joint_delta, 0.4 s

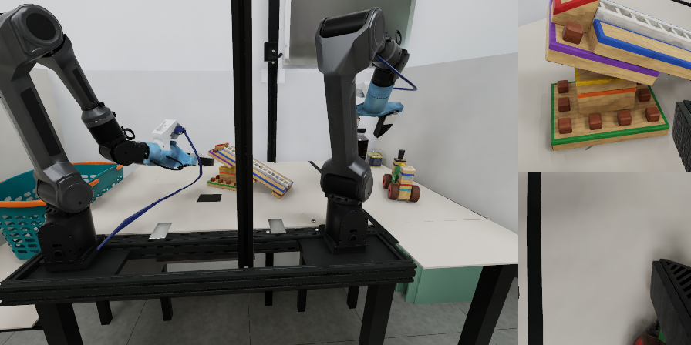R joints -47 72 -58 24 55 -55, 270 -454 188, 54 -10 -84, -4 -99 10, 72. L joints -38 82 -10 6 -52 -3, 273 65 119, 73 -63 -28, -65 -76 0, 94. Camera -494 -54 318, 95 -8 -31, -9 -100 0

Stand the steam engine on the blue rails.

R427595425437537565501 L500500500500500500501
